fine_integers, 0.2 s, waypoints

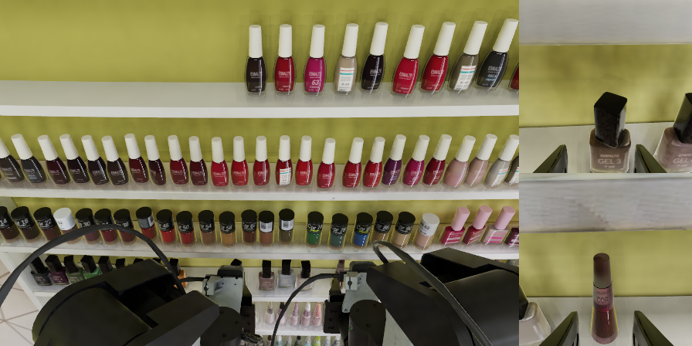R 452 -161 -76, 97 0 -24, 0 -100 0, 34. L 450 54 -83, 98 -2 -20, -2 -100 0, 42. Camera 66 -16 503, 77 3 -63, 2 -100 -1
45161,-16135,-7593,24717,68,19347,3448,44952,5385,-8270,24258,-283,19763,4154

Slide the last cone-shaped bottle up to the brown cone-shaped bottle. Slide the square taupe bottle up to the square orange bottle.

45264,-15983,-7702,24728,54,19351,3582,45323,4794,-8569,24291,-194,19750,4270
